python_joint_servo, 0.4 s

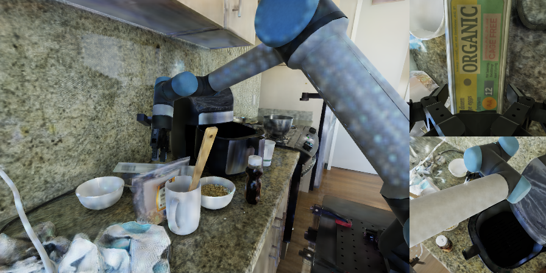R joints -193 -49 70 -94 -72 -43, 704 58 100, -20 36 -91, 42 -81 -41, 85. Camera 212 534 357, 52 -82 -25, -84 -54 1
arm.servo_j([-3.362, -0.862, 1.214, -1.633, -1.257, -0.750])
arm.gripper.move(0.085)

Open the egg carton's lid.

arm.servo_j([-3.362, -0.866, 1.214, -1.632, -1.257, -0.750])
